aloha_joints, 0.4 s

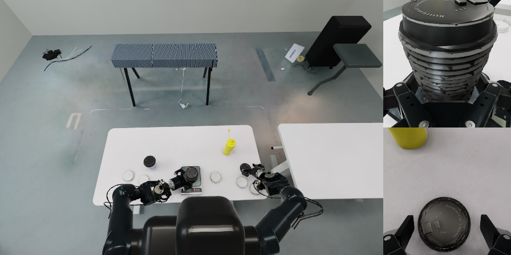R joints 53 -46 -23 58 98 4 -12, 414 -414 37, 54 18 -82, 33 -94 1, 86. L joints -49 7 25 -61 -71 -30 -7, 349 -10 66, 45 -78 -43, -87 -49 0, 84. Camera 56 4 1252, 49 -1 -87, -2 -100 1
[-0.855, 0.117, 0.433, -1.070, -1.236, -0.517, -0.119, 0.96, 0.931, -0.797, -0.404, 1.012, 1.712, 0.074, -0.216, 0.99]

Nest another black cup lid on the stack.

[-0.855, 0.117, 0.433, -1.070, -1.236, -0.517, -0.119, 0.89, 0.916, -0.771, -0.399, 0.977, 1.714, 0.082, -0.227, 1.00]
